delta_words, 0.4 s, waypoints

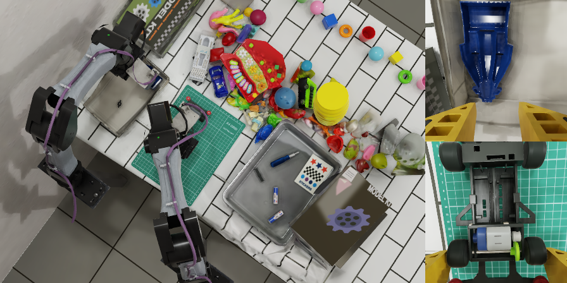R -86 1360 151, 12 97 20, 82 2 -58, 77. L -220 1350 351, 5 100 3, -62 5 -78, 33. Camera 1422, 1 100 10, 100 -1 0

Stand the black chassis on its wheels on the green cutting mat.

R right 8 down 9 away 15 tipaway 5 tipright 5 close 41 L left 8 up 6 near 6 tipnear 2 cw 2 tipleft 3 close 1
